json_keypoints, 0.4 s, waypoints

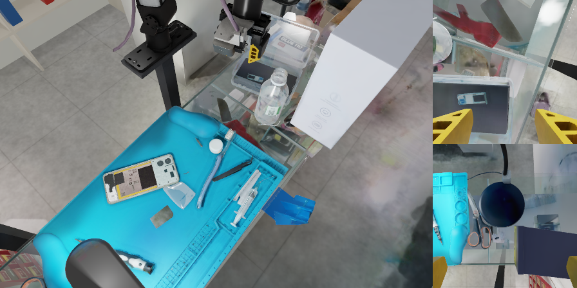R 276 -355 313, 50 0 -86, -1 -100 0, 94. L 235 352 100, 9 -23 -97, -96 -29 -2, 49. Camera 493 -36 560, -29 35 -89, 76 65 1
{"right": {"points": [215.2, -354.6, 417.1, 276.0, -297.9, 313.5, 275.0, -411.8, 313.3]}, "left": {"points": [223.5, 379.3, 216.1, 201.5, 341.7, 99.0, 267.9, 361.9, 100.7]}}

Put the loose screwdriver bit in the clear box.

{"right": {"points": [215.3, -354.5, 417.3, 276.2, -297.8, 313.8, 275.2, -411.8, 313.5]}, "left": {"points": [153.2, 307.5, 217.0, 146.5, 274.5, 96.8, 200.1, 317.1, 101.7]}}
